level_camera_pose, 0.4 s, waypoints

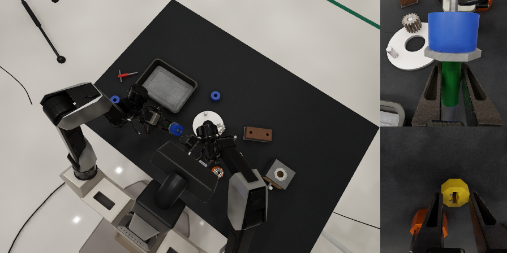R 78 829 57, 0 100 -1, 60 0 80, 28. L -72 751 166, 87 36 -35, -43 16 -89, 18. Camera 855, 0 98 22, 100 0 0
R519707264500600499560500580028 L482688291587536465457516411018

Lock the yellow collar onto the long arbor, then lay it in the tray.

R517694253486598513555497584000 L482688291587536465457516411000
